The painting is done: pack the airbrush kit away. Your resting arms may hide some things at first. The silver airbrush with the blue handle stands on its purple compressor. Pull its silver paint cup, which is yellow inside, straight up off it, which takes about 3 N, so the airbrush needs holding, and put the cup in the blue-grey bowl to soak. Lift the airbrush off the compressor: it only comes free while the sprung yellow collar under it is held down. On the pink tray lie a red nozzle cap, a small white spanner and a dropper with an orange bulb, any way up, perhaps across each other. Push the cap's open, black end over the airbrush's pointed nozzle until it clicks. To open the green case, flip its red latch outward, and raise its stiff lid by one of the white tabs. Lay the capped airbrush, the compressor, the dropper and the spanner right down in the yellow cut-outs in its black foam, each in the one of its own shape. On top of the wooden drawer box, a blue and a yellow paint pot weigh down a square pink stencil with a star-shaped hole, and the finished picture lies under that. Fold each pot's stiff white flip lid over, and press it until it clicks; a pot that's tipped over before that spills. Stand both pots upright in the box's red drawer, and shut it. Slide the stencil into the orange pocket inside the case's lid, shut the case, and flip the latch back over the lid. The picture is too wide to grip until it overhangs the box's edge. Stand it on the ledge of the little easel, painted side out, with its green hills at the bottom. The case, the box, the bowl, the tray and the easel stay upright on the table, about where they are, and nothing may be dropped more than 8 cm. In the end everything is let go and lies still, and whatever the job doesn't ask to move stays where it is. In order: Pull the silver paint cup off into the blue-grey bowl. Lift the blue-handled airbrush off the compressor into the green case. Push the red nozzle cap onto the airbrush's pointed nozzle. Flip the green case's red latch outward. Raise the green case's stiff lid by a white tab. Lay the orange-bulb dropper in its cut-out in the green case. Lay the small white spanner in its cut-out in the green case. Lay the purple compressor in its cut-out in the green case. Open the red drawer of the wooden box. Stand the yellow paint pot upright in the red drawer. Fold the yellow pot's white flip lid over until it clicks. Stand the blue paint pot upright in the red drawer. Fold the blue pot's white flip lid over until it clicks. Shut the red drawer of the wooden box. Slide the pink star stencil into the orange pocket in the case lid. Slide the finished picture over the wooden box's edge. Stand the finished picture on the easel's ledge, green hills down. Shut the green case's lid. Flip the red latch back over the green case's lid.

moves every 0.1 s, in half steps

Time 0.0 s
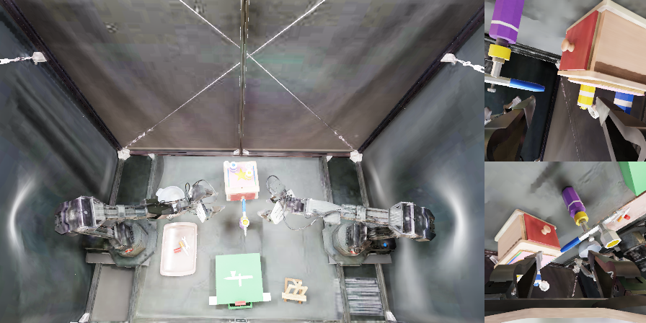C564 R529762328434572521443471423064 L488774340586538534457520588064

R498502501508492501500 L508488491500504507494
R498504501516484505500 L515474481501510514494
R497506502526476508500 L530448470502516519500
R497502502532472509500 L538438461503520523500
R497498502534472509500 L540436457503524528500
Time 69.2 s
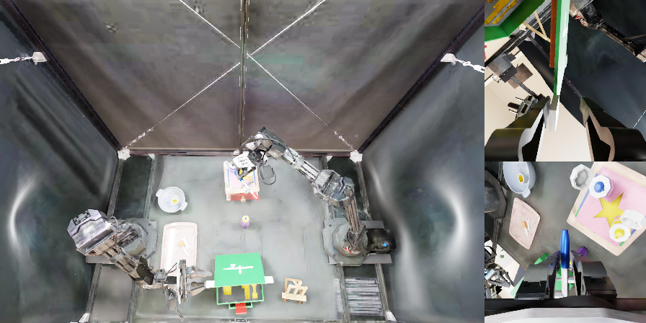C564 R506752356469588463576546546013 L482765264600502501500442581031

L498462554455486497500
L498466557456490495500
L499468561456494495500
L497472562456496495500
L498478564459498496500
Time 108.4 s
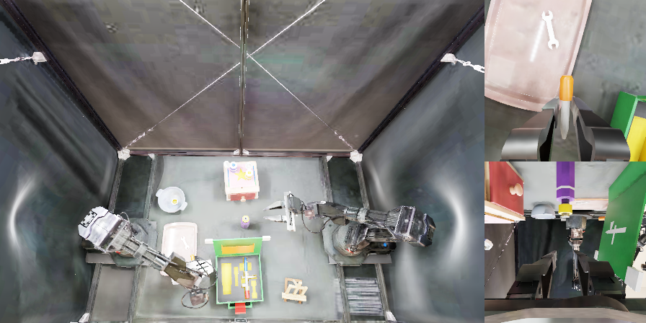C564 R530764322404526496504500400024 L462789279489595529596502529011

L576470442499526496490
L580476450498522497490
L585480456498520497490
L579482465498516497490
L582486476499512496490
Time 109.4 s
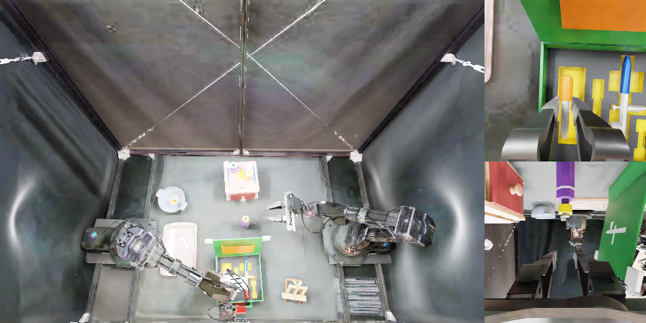C564 R530764322404526496504500400024 L493791269493595531599504510011

L558488494498506494490
L545492493498504494490
L532498493498504494490
L524498492498504494490
L522494493497504492490
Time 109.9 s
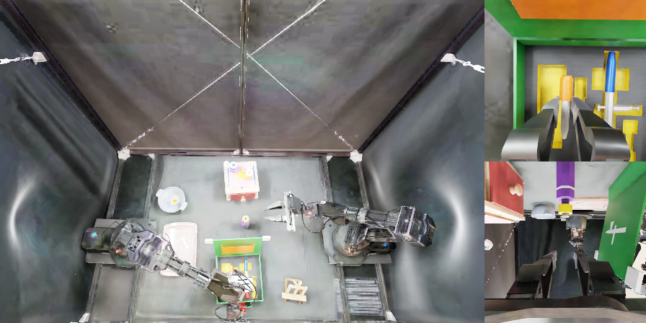C564 R530764322404526496504500400024 L499794269493594532600505507011

L522492493497502492490
L522490493497502492490
L522490493497502492490
L521490491498502494490
L518486491496502495490
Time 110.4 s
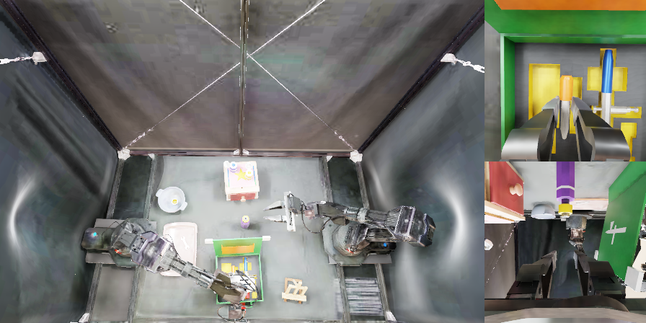C564 R530764322404526496504500400024 L501798269494595532600504507011

L515480494497502492490
L514476495497502492490
L511476494498502494490
L511476494498502494490
L511476494498502494490
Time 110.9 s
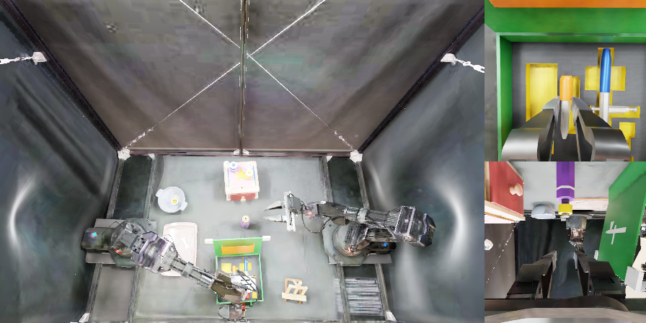C564 R530764322404526496504500400024 L502798269494595532600504507011

L511478494496502495490
L508480494
L505482496
L502488499
L502492499
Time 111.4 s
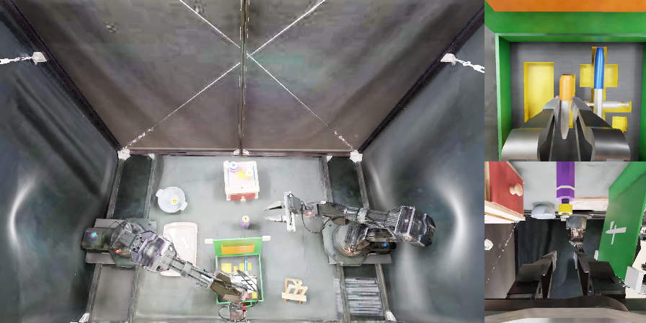C564 R530764322404526496504500400024 L503795269496595531600502506011

L500498497
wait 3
L500512500503500500490
L500522497506498501490
L500528497506500501490
L498536494507500502490
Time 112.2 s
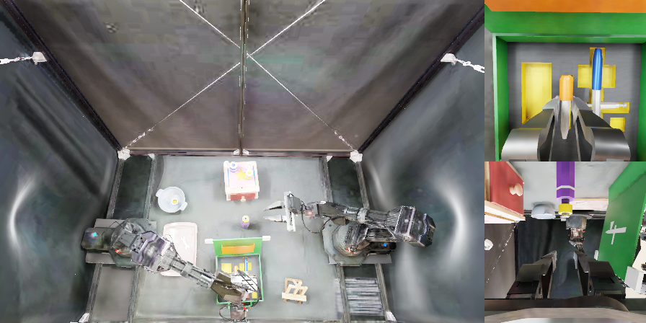C564 R530764322404526496504500400024 L503796269497595532600501506011

L496532495506500501490
L495532494
L494532492
L490538490504500505490
L488540491505500506490
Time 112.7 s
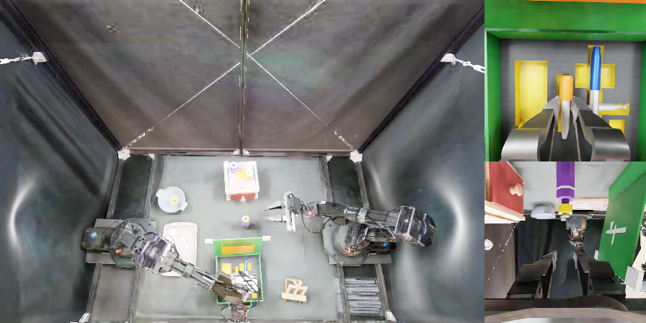C564 R530764322404526496504500400024 L504799269498595533600500507011

L490534493504500505490
L491526494
L491520494
L489520496
L489520496
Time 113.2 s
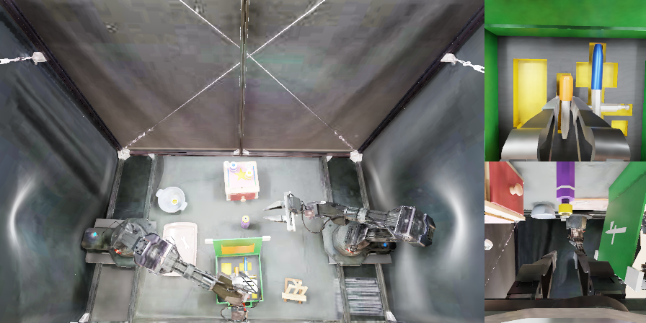C564 R530764322404526496504500400024 L504800268498595533600500507011

L491520494
L490518497
L492512499
L496506501
L497504500
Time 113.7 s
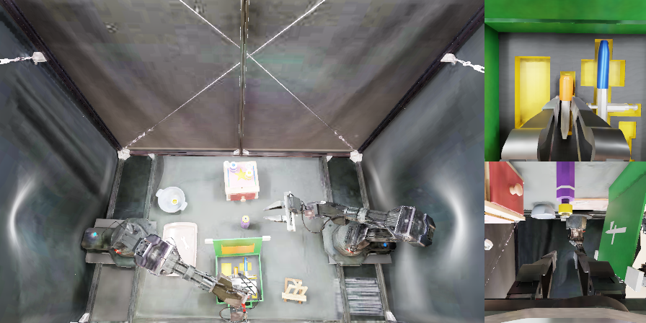C564 R530764322404526496504500400024 L503802268497594534600501507011

hold
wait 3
L500500500500500500514
hold
hold
L500500500500500500491
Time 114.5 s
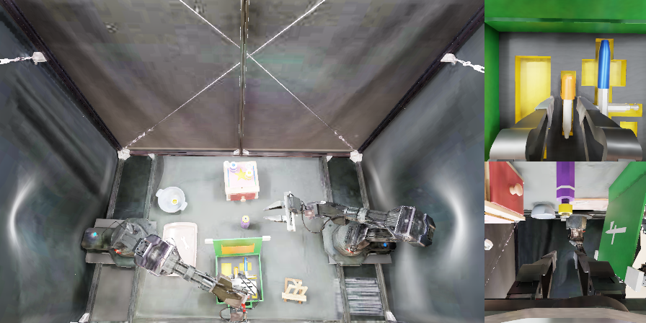C564 R530764322404526496504500400024 L503802268496594534600501507022

L500500500500500500490
L500500500500500500494
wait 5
L499500506
L500500510
L499498516
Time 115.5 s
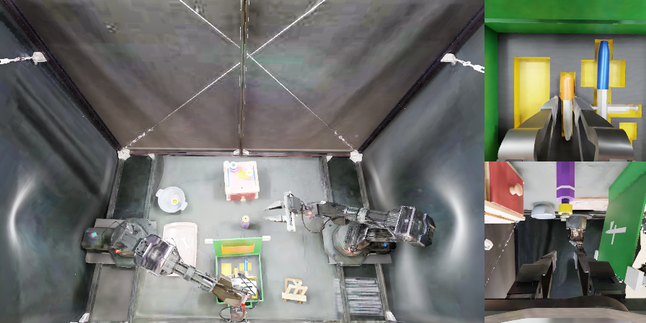C564 R530764322404526496504500400024 L503803268497594534600501506015

L499498518
L495462516
L495428516
L470422520495498504500
L454430525491498502500
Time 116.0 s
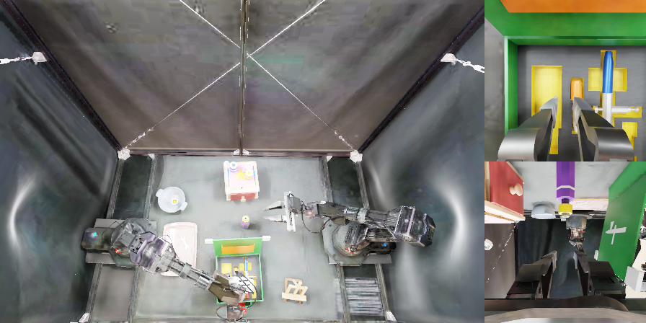C564 R530764322404526496504500400024 L499795270494594534600504506015

L454450525491498502500
L446470528491496502500
L436484528488494501500
L447488526490494500500
L443490528490494500500
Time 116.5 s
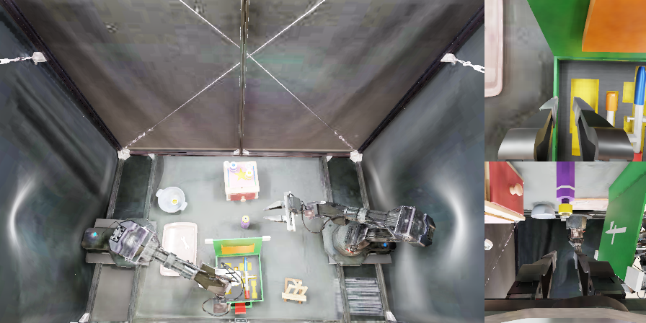C564 R530764322404526496504500400024 L486791274491595528599507508015

L435494530489492498500
L442494526489492498500
L441496528489490498500
L432498529489490498500
L438498527489490496500
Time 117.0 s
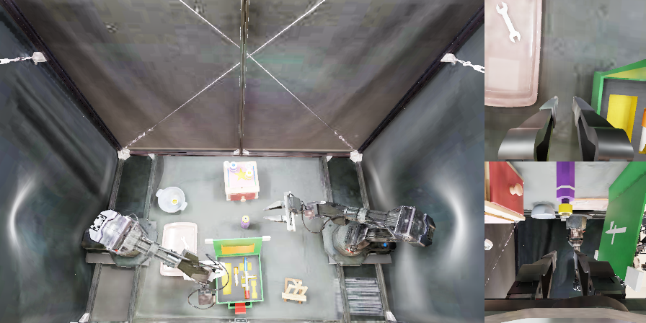C564 R530764322404526496504500400024 L471791279491597521599507512015

L436500528489488496500
L431506528488486497500
L433508528489486498500
L437518533491484502500
L437530540495482506500
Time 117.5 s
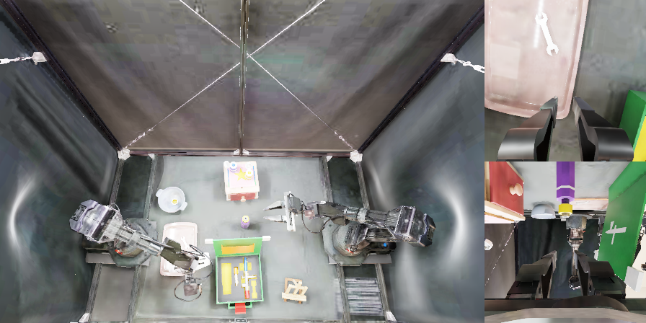C564 R530764322404526496504500400024 L457792285491599513598507519015

L439534542496482508500
L455524549493472500500
L470514553489464496500
L484508542491470494500
L491506537491472492500
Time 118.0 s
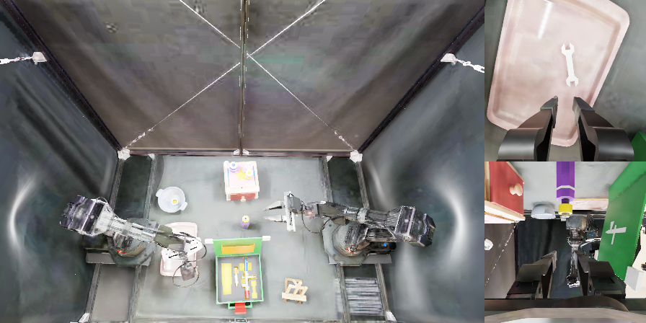C564 R530764322404526496504500400024 L449796294491599506593507537015

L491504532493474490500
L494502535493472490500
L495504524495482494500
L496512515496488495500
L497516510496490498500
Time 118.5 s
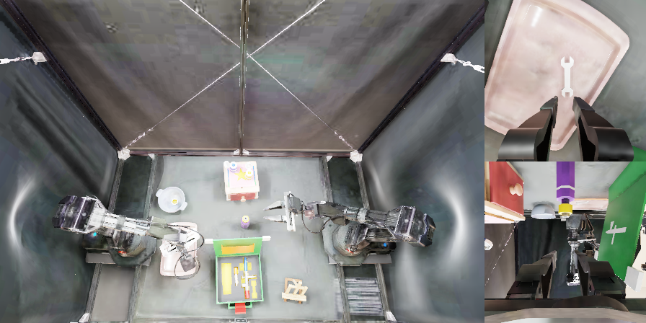C564 R530764322404526496504500400024 L448796299497600501587502549015

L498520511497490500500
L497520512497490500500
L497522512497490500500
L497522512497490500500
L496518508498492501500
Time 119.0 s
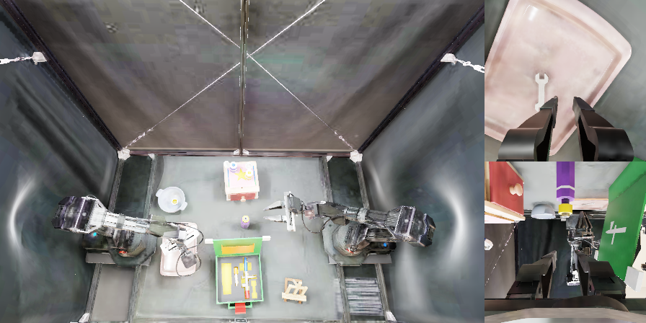C564 R530764322404526496504500400024 L448799300500600500585500553015

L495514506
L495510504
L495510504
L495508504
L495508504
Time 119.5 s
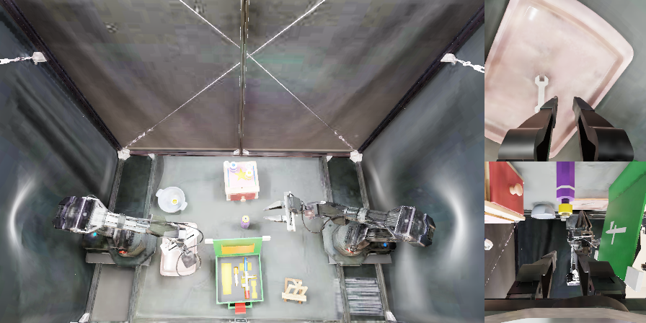C564 R530764322404526496504500400024 L447800301499600500584501554015

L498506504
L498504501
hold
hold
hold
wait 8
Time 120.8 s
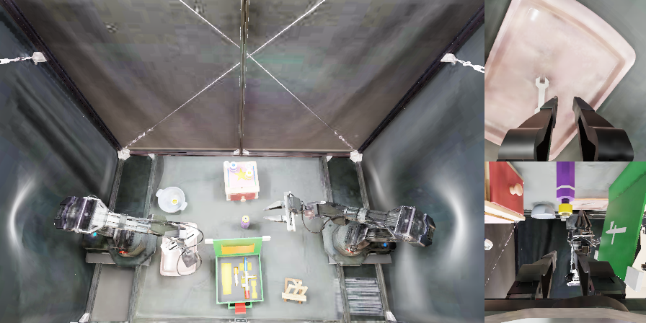C564 R530764322404526496504500400024 L447800301498600499583502555015

L490492490500506500519
L484486479500510500519
L477484473500512500512
L479486473500512500500
L487490482500506500500
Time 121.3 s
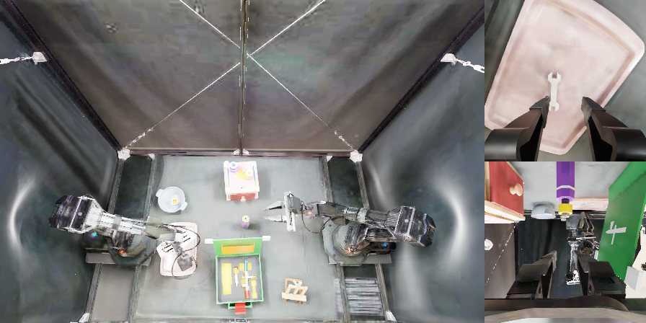C564 R530764322404526496504500400024 L444798298499600499586502551033

L490500487500506500500
L490508487500506500500
L489510486500508500500
L489510486500508500500
L489510486500506500500
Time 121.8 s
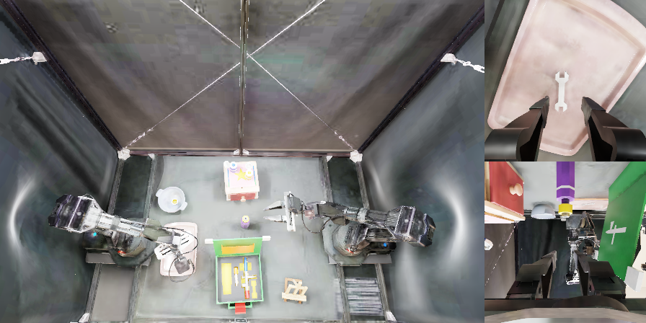C564 R530764322404526496504500400024 L443799296498600499587502549033

L492508486
L493506490
L495504494
L496502495
L499502496
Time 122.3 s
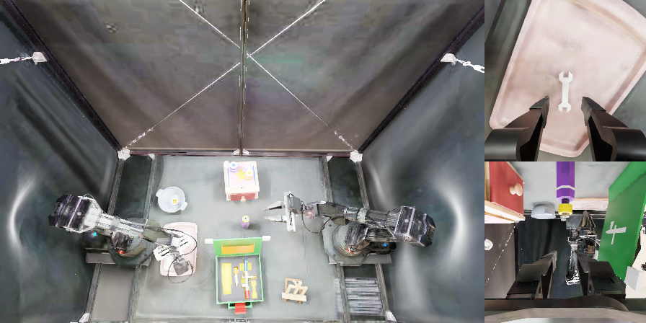C564 R530764322404526496504500400024 L442800295499600499588501548033

L498500494
L496502495
L498500497
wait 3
L502512499
L500524500
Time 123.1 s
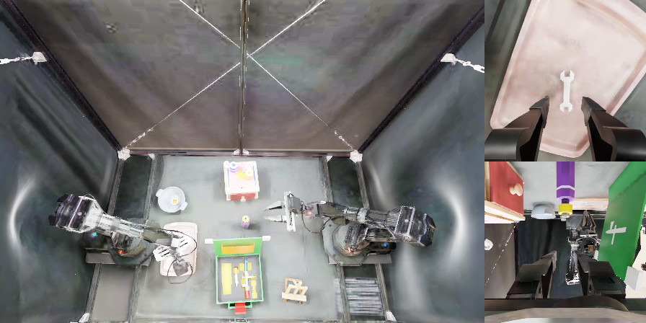C564 R530764322404526496504500400024 L441801294499600499588502548033

L500530500
L500520500
L500516500
L500516500
L500518500
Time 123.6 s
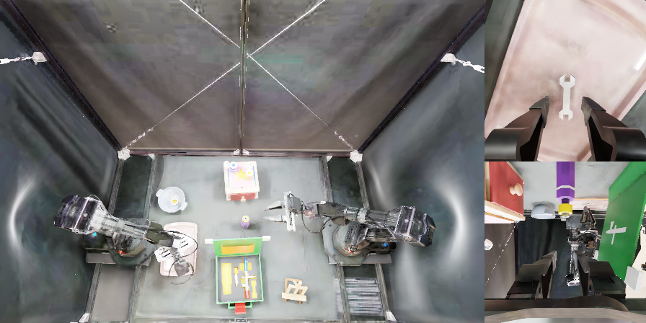C564 R530764322404526496504500400024 L442806294499600499588502548033

L500518500
L498520501
L500516500
L500510500
L498504501
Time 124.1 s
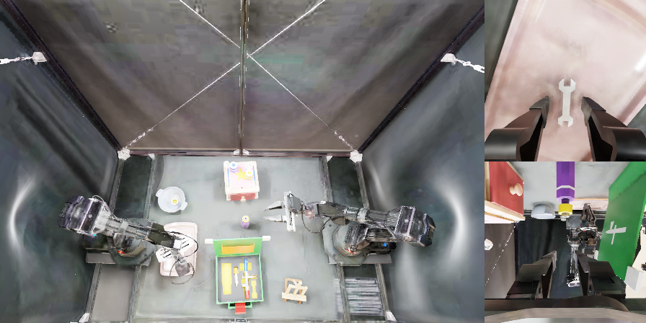C564 R530764322404526496504500400024 L442808294499600499588502548033

hold
hold
hold
hold
L500504500
L500506500
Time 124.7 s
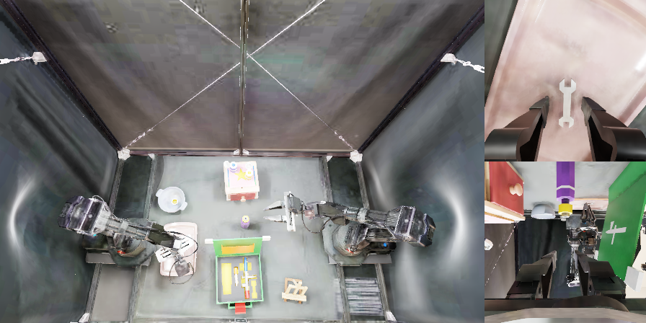C564 R530764322404526496504500400024 L442809294499600499588501547033

L500506500
L500504500
L500504500
L500504500
L500504500
L500504500
L500504500
L500504500
L500504500500502500467
L500504500500502500467
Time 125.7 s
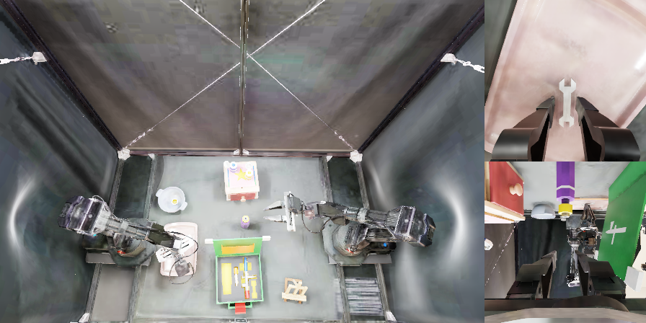C564 R530764322404526496504500400024 L442809294500600499588501547014

L498504501500500500479
L496506501501500502494
L496504501501500502494
L496504501501500502494
L496504501
L496504501
L496504501
L496504501
L496504501
L496504501
L496504501
L496504501
L496478501
L497452500
L511436484500508503494
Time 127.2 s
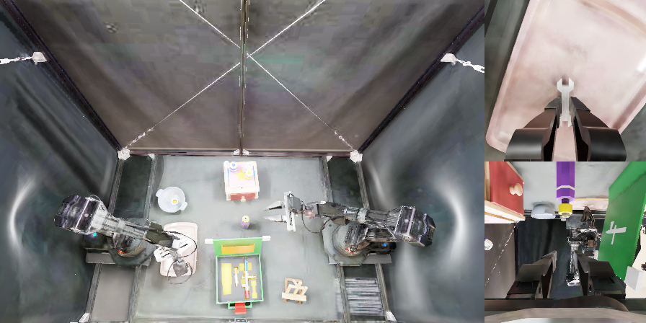C564 R530764322404526496504500400024 L440805294497600500589503546007

L534428469501516502494
L550444450501524502494
L560460440501528502494
L562472436501528504494
L563474434500526503494
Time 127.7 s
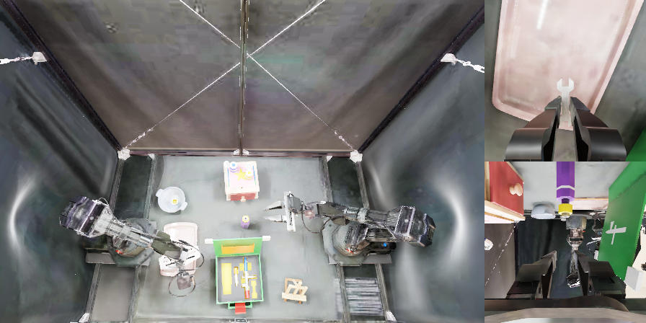C564 R530764322404526496504500400024 L449797284492600502595507530007

L566474435501524502494
L565474433500522500494
L567474436500520500494
L572472440499518498494
L568472448498514497494
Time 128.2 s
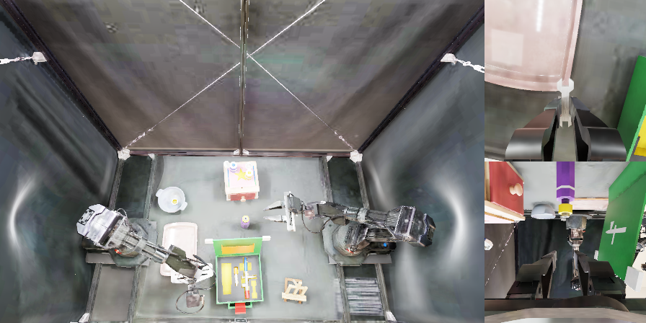C564 R530764322404526496504500400024 L462794271490599504598510515007

L572472453496510495494
L578470454496510495494
L571470461496508495494
L575470466496506495494
L580468467495504494494
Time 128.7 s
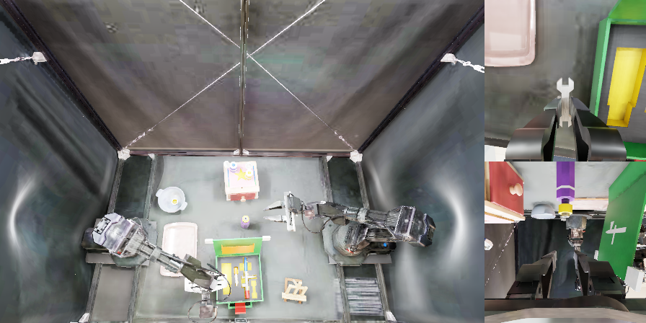C564 R530764322404526496504500400024 L476792264490599505599510509007

L572470473495504494494
L577468479495502494494
L586466485494500492494
L578466491496498491494
L580466492496498491494
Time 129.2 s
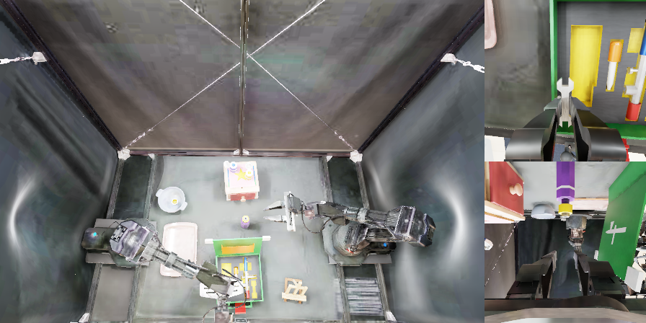C564 R530764322404526496504500400024 L490790259491600503599509507007

L586462490494500489494
L574464494494500489494
L568468496494498489493
L563470497494500489494
L559470495496500491494
